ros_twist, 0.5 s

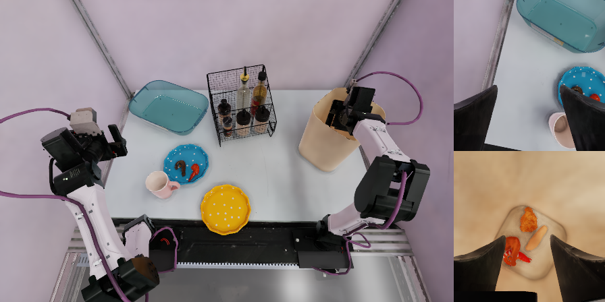R 414 -404 158, 70 -22 -68, -30 -95 0, 61. L 255 408 274, 89 14 -43, 16 -99 0, 85. Camera -124 8 849, 51 3 -86, 1 -100 -3

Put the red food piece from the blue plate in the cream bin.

right_twist: {linear: {x: -0.006, y: 0.001, z: 0.112}, angular: {x: 0.00, y: -0.05, z: -0.04}}
right_gripper: {position: 0.062}
left_twist: {linear: {x: 0.000, y: 0.000, z: 0.000}, angular: {x: 0.00, y: 0.00, z: 0.00}}
left_gripper: {position: 0.086}
